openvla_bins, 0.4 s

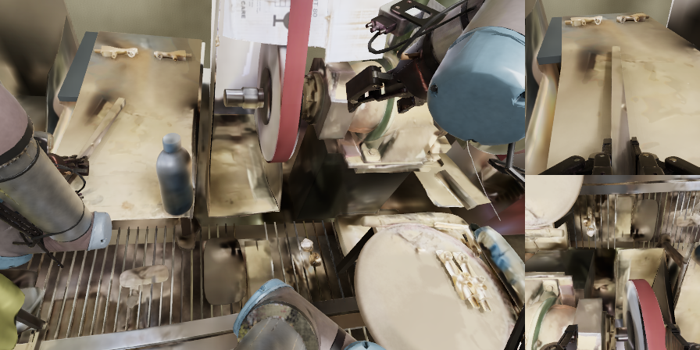R 187 -115 515, -21 16 96, -98 1 -21, 88. L -492 -38 825, -2 -21 98, 98 18 6, 21. Camera 722, 15 -62 -77

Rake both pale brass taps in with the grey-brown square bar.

128 128 128 128 128 128 255 131 115 116 128 128 128 0
